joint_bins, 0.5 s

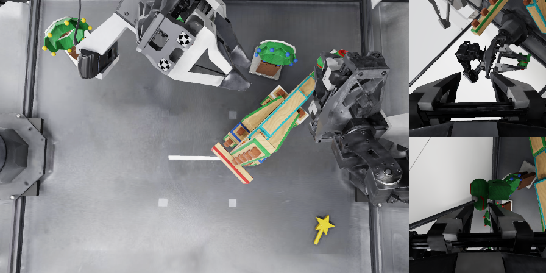R joints 7 -20 36 -61 83 -162, 155 -204 263, 86 10 -51, -51 1 -86, 24. L joints 30 10 -15 -65 68 -156, 99 -51 392, -51 -79 -35, 68 -13 -72, 52. Camera -7 -11 712, 9 -1 -100, 2 -100 1

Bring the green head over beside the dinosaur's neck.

166 124 130 93 133 127 0 128 128 128 128 128 128 233
